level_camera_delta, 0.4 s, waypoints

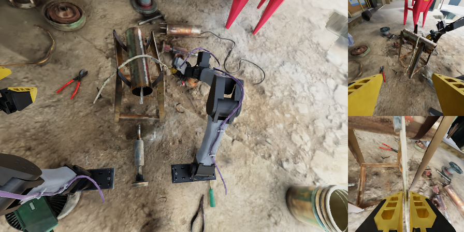R 117 664 526, -77 50 40, 25 -35 90, 8. L -363 424 237, 50 46 74, 84 -4 -54, 92. Camera 1025, 17 92 35, 98 -18 0

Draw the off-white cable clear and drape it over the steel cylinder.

R501500501500501499534 L500500500499500500501
